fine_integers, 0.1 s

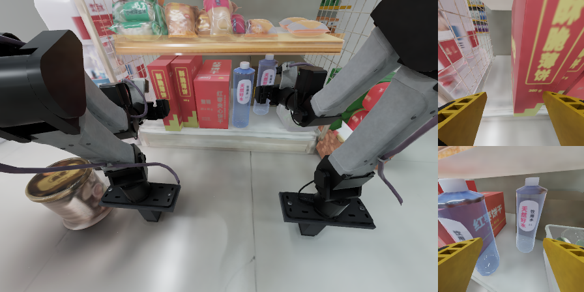R 378 -138 177, 92 37 -9, 37 -93 -3, 94. L 304 301 141, 98 -4 -20, -3 -100 4, 87. Camera -233 -7 422, 74 9 -66, 10 -100 -2
37813,-13790,17724,-21061,-3798,-19061,9350,30386,30082,14135,23928,13,19504,8655

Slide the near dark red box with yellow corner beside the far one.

37927,-15121,20065,-20805,-3422,-20078,9360,32499,31346,15159,24086,247,20142,8658
